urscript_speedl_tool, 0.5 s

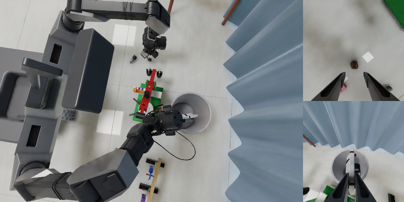R 113 683 35, 62 77 13, 13 6 -99, 10. L -14 1009 484, -1 100 0, -72 0 -69, 40. Camera 1080, 0 99 16, 100 0 0

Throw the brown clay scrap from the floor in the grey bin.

speedl(in_tool([0.021, -0.042, 0.063, 0.00, 0.12, -0.14]), a=5) # right
rq_move(255) # right
speedl(in_tool([0.000, 0.000, 0.000, 0.00, 0.00, 0.00]), a=5) # left
rq_move(146) # left
